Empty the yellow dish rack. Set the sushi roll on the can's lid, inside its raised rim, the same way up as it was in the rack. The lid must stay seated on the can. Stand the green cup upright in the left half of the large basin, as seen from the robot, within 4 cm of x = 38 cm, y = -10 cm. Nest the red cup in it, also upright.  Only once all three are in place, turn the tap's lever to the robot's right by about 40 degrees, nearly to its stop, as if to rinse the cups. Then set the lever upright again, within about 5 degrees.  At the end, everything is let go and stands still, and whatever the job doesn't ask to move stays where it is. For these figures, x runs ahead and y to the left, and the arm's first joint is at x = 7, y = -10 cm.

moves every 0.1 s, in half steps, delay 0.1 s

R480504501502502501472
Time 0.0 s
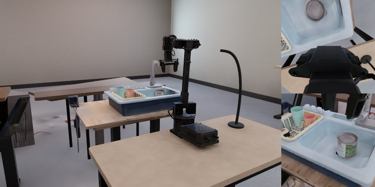C514 R539538529508598484401506485050

R460504497503506499472
R426506497504506500484
R400510497504506500500
R387516497502504501500
R385520498502502501500
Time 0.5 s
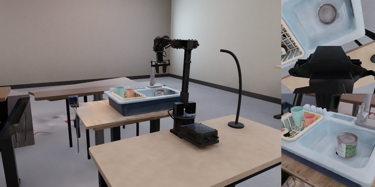C514 R525540529508599487400507494023

R385518498503502499500
R384520495503504499500
R383524497503506499500
R384524495501506498500
R384526495503508499500
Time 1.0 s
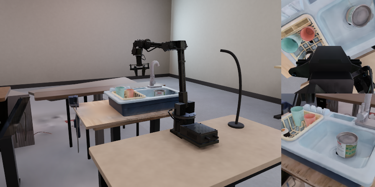C514 R497545530507599491400508503023

R384528493503510497500
R391532494505514498500
R395536493506516496500
R429538494507516494500
R464540494507516494500
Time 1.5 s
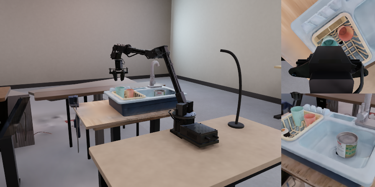C514 R471551529505600496402506518023

R486522497503510497500
R498504499
hold
hold
R504512500
R508522501
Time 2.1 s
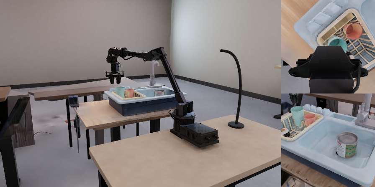C514 R467555529506600498403506524023

R511522504499502497500
R509508506
R505508504
R502510501
R504510501
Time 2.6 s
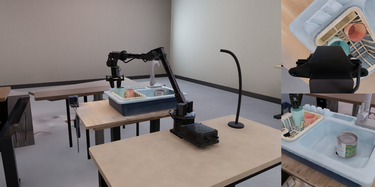C514 R468560529507600497403508524023

R504510501
R504510501
R504508501
R503504503
hold
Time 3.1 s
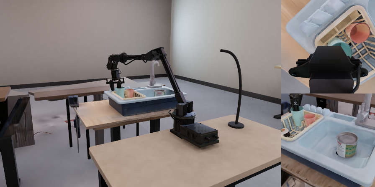C514 R468563529507600497403508523023

R502496501503502499477
R502494501503502499477
R501496503500500500490
R500498500500500500495
R502498501500500500494
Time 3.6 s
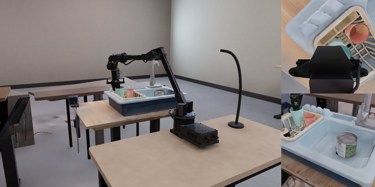C514 R468563529508600498403508524006

R500498500500500500494
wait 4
R500480500
R500462500
R500432500
R500408500
R527416508
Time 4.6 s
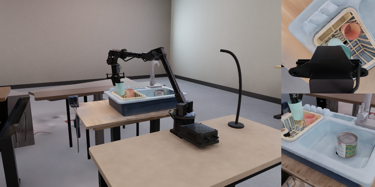C514 R469553529509600497404509525006

R553434512
R587458519
R608472525
R615482526
R613488525505502504494
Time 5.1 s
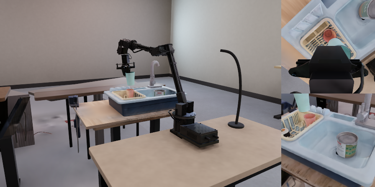C514 R485543532509599496403510523006

R607510523
R603526521
R566560513
R532584506
R513588501
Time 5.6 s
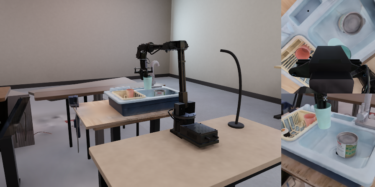C514 R506553537507600498404507526006

R507578498
R503560499
R503544499
R502530501
R502524501
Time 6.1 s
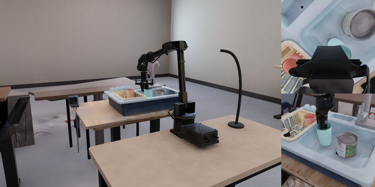C514 R506567537506600499403506524006

R502514501
R502508501
R502504501500500500514
R502504501500500500513
R502504501498500499510
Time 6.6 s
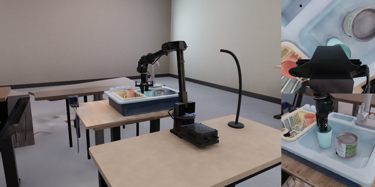C514 R506569537506600499403506524013

hold
hold
hold
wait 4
R500480500
R500460500
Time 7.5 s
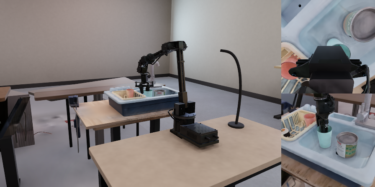C514 R507569537507600498403507524018

R471450497504510506500
R441448496506520511500
R417466491506518511532
R395488482505512510532
R414500483502506507519
